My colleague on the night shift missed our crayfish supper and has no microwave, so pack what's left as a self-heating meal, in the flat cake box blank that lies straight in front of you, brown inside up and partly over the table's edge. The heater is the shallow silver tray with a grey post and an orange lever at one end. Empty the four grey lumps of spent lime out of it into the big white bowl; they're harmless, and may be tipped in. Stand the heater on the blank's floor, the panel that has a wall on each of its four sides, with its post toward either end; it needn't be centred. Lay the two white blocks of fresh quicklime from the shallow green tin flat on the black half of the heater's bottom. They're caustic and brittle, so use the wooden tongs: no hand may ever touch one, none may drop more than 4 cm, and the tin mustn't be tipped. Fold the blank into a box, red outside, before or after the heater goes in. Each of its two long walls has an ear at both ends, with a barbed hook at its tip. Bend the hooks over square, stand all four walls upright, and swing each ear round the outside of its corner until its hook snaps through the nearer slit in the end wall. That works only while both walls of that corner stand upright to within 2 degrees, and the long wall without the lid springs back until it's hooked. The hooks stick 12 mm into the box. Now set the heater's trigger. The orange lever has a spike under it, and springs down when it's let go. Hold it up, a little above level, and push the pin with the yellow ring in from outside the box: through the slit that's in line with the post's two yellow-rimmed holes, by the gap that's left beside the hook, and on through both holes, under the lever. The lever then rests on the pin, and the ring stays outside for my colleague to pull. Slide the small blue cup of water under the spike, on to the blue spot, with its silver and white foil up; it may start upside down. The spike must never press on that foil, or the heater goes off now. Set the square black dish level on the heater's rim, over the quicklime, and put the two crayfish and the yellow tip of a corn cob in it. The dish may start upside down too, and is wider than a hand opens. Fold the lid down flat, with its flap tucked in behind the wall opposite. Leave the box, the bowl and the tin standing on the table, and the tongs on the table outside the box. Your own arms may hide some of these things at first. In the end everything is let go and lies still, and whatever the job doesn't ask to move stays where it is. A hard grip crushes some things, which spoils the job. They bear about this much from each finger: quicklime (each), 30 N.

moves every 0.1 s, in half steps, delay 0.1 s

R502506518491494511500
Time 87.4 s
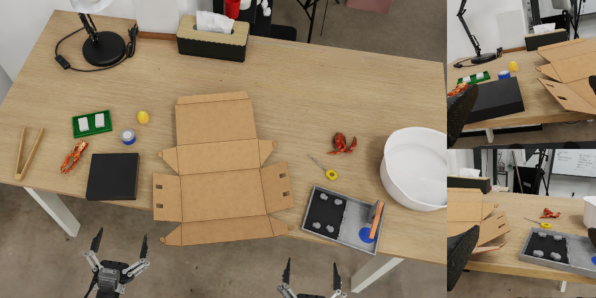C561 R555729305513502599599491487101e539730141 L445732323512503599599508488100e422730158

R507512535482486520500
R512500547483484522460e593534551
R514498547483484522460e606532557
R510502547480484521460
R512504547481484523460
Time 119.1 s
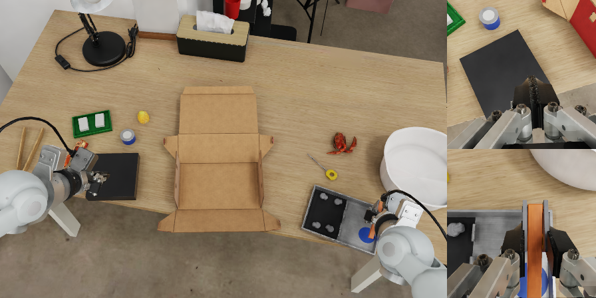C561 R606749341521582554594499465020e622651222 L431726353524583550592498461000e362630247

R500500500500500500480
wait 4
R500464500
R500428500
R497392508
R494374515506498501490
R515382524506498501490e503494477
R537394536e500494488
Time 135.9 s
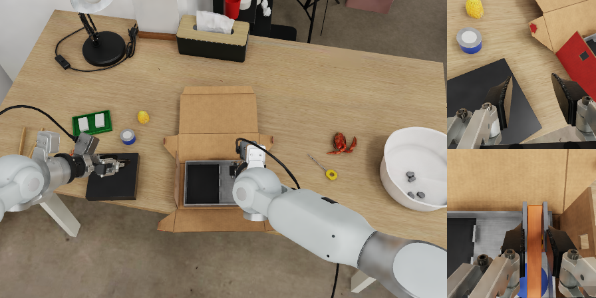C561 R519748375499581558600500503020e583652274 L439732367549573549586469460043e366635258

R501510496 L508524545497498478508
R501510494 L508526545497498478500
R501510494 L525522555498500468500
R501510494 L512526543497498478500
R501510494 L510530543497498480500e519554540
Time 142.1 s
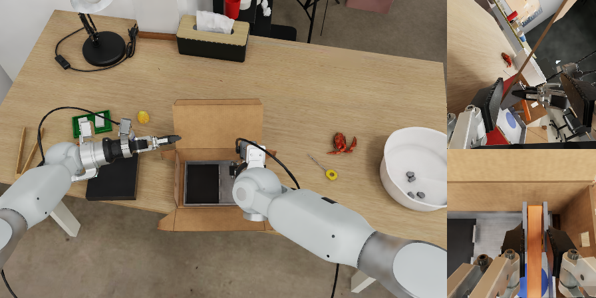C561 R519748375499581558600500502020e583652274 L475728381598501520510413453056e392681289

R501510494 L506494497
R501510494 L506494497
R501510494 L506494497
R503510494 L505498505
R501510494 L505500511
R501510494498500500514 L475504507
R501510494498500500514 L439508500
R503508494498500500513 L437510500501498504500
R502498500500500500505 L456512504501492520500
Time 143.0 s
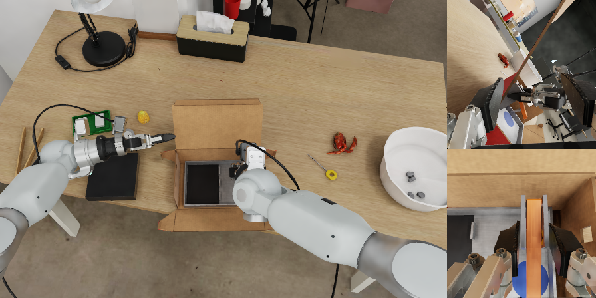C561 R519749374499582558600500502030e583652274 L470726381598499518508413452056e392680289

L474510503498490534500
R498474482 L474494503499490536500
R500450466 L480494503499490536500e449438466
R497456476 L492500497499496522500e471466480
R499456476500496500500 L494492501500496516460
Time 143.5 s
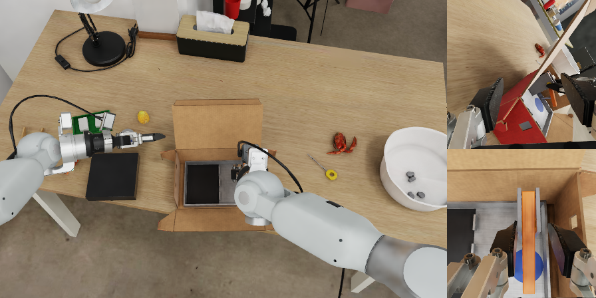C561 R520744370499582557600500502033e586649271 L462729383593527527536419455056e380668283

R507450463496492499500 L486506504499492524460
R510442466496492501500e536482469 L482500504499492524460
R525444489496492501466e534486469 L482500504499494526473
R541450505494490499466 L480506505498492533486
R540458515496494501477 L484500504499494522500
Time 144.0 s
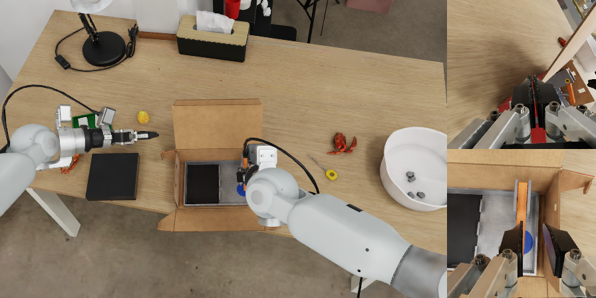C561 R523734364496585553600499510013e592644266 L459730384583546532556428459001e376660279

R533474540498496500500 L490498503501494520500e501458496
R528492559496494499500 L485514506499492526500e508454499
R531494569496494499500 L489508505499494526500
R533500570496494499500e463488525 L500508502499494526500
R533504572494494499500e453486530 L506512499497492527500
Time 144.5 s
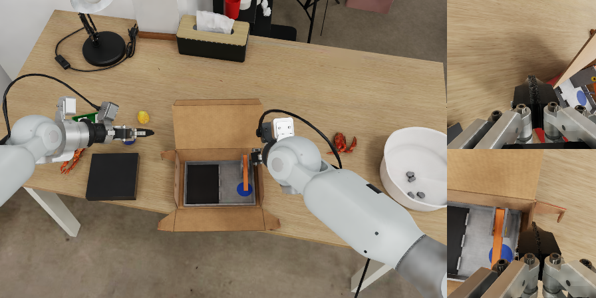C561 R530730374492587548599500517000e591642266 L455730386569562537572442463000e377650278

R537504570496496497500 L516510496499494524500
R534522558498498498500 L516510496499494526500e528456511
R527540539496496499500e449490527 L514510496500492528500e534452514
R519546526496496499500e455496524 L514506498499494526500
R519522520 L506504497500496514500
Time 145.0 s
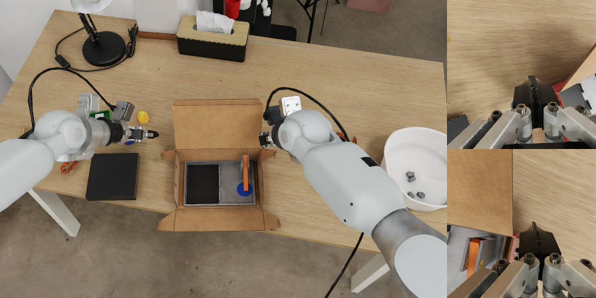C561 R534736387489589543597501523000e579640273 L459733386550576541586460470000e383641280

R511504511 L506508497499494520500
R504500503 L508514499498490533500e555456521
Re476478503 L528510496499492536500e574450529
Re472474504 L518510498501492536500
R506496503 L506510499499494524500
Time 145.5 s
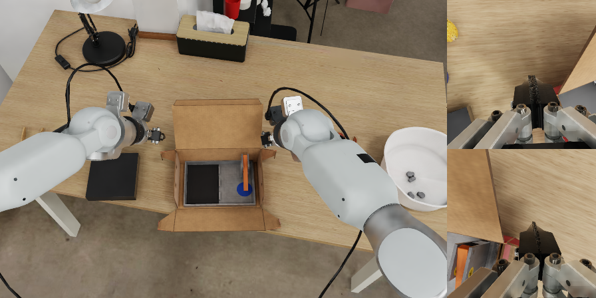C561 R535738388489590543597501523000e575638274 L462735385528586542595481477000e393633284

R502498502 L502510500500496516500
L492514503500494516500
Re476480503 L494516503500494516500
Re472478504 L497516504500496514500
R504498503 L494516503500496512500
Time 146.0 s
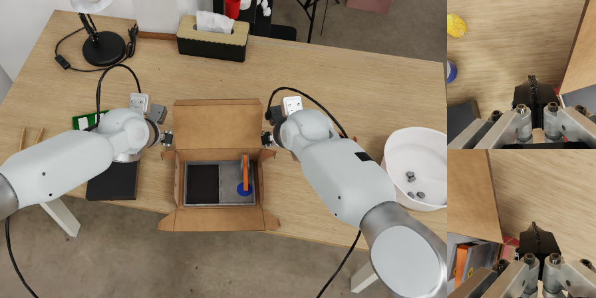C561 R535738388489590543597500523000e573635275 L464737385513590543598495480000e402630288

R504500501 L492510503501498506500
L494506503e494512503
L492504501e492512501
L496506499
L496504501
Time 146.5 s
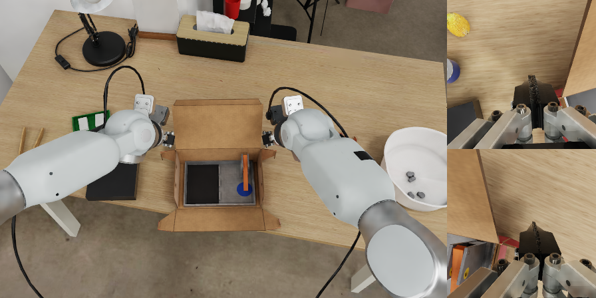C561 R536738388490590543597500523000e571634275 L464738385510590543598498481000e404631289

L494504501
L494504501
L496502501
hold
hold
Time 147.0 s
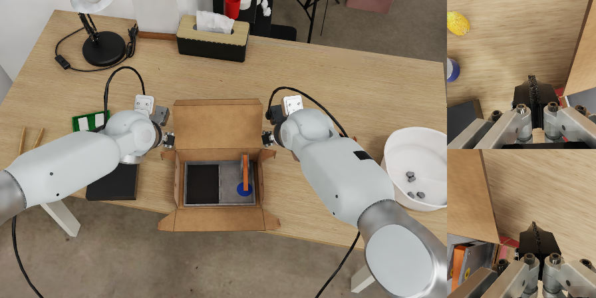C561 R536738388490590543597500523000e571634275 L463739385509590543598499481000e404632289

hold
R500514500 L498516500
R500530500 L498530498
R502542498 L498540496
R501542496 L499540496
R510524481 L493524479
R518510465 L487508463e464510486
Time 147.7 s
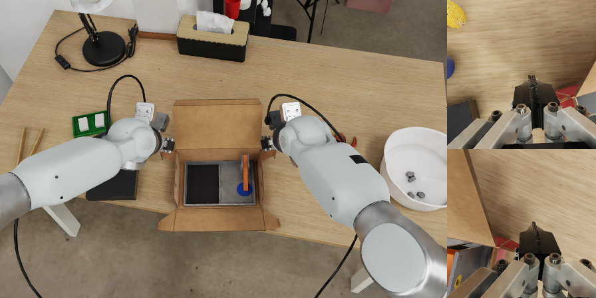C561 R536744388489589544597500523000e571636276 L462746384509590543598499482000e404634290

R512504454 L494498454e460506485
R500504450e516470480 L512500450
R481506450e504472485 L526500454
R479506460 L529500462
R480506468 L527496474
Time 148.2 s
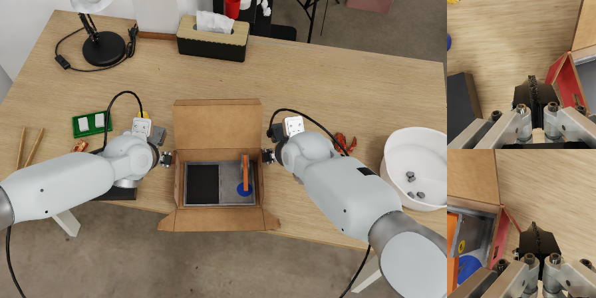C561 R536744379490589544597500523000e575631272 L462747375508590543598500482000e397635288

R483506478 L526496483e496512502
R482504484 L525496489e495518505
R487502492 L519500492
R483500492 L517500492
R481500492 L517500494
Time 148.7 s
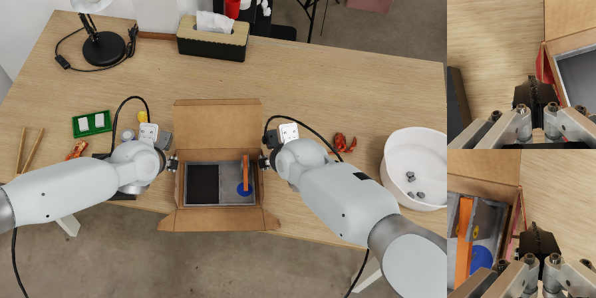C561 R534745375490589544597499523000e575630271 L465746372508590543598499482000e397636288

R481500492 L517500494
R479500495 L520500495
R479500497 L522500495e501518508
R479500497 L520500495e499520506
R481500496 L518500496
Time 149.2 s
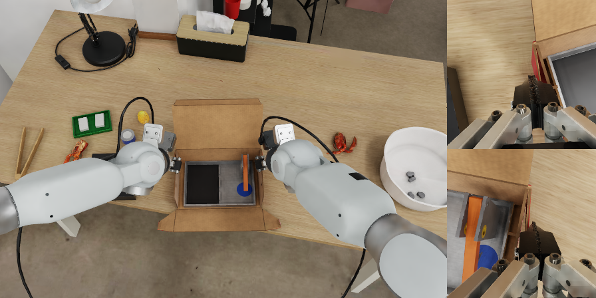C561 R532745375491589544597499522000e574629271 L468747372508590543598500482000e398638289

R486500498 L510498497
R488500498 L510498497
R490500497 L508498497
R490500497 L508498497
R488500498 L508498497
R490500497 L508498497
R490500497 L508498499
R517492494 L480494499502500500500
R547484490502496502500 L449488496504498499500
R563482492 L437486498506498499500
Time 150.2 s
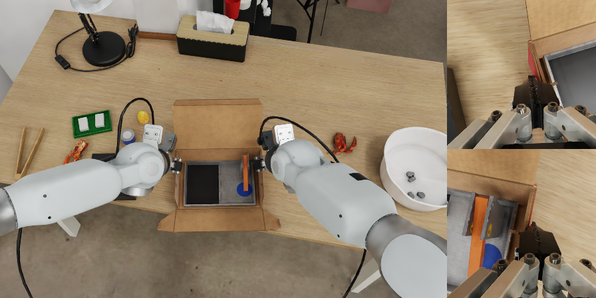C561 R532744374489589544597500524000e576629270 L467746371509589544598499482000e395639288

R563482476504500499500 L432494501508496499500e441512467
R553478457 L429500499510496499500e439520463
R553476445504498499500 L423504498510496499500
R536484465 L451506496
R533486461504498501500 L449504498506496501540
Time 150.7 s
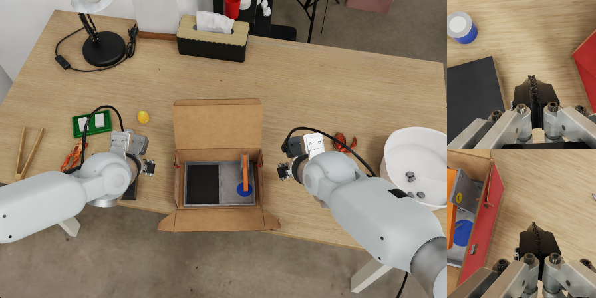C561 R545738367488587547597500526000e587624260 L450745371509586550599499484000e381641279

R538478451 L440500502510498501540
R551474441504500501500e542470434 L421506498510496499540
R529484462e521476457 L447504497508496499531e459522465
R533486459504498499500 L449502496508496499519e461526465
R540480450 L441504497510498499509
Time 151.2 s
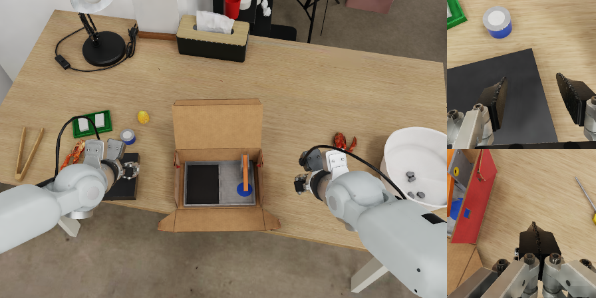C561 R552733357486585550596500528000e595619248 L437745371508582557599500485052e371645271

R549474441504500501500 L423508498510496499500
R529484460 L449508494504496499500
R529486460504498501500 L449504496506496499500
R536478451506498501500 L440502502510498499500
R547474442506500501500 L419510498510494499500
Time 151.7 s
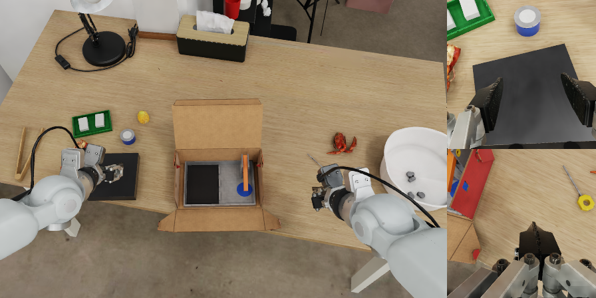C561 R560727346484583554596500530000e603617234 L424746371508577563599500487057e363649261

R527484460 L445506499506496499500e473528461
R512498482 L447502499508496499500e475530459
R505504495 L437504500510496499500
R506504497e490486503 L419510494510494499500
R506504497e488484504 L447508497506496501500
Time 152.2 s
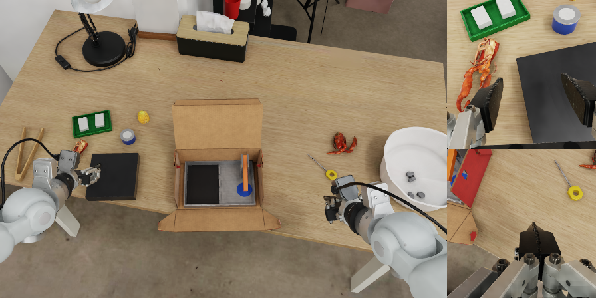C561 R564724340483581555595500530000e608618223 L409747371508571570599500489057e356655250

R508502499 L445508497506496501500
R504502498 L437504500510498499500
L413512497510494499500
L443510497506494499500
L447510497506496499500
